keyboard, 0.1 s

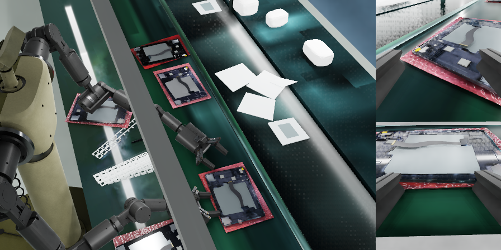R 101 1480 1028, 86 41 31, 33 0 -94, 76. L 133 1447 1215, 77 29 -57, -61 6 -79, 78. Base. Head 0 47. Camera 1486, 0 71 70, 100 0 0

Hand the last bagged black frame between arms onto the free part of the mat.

R> d6 w3 z2 L> f2 B 0 0 -0.1
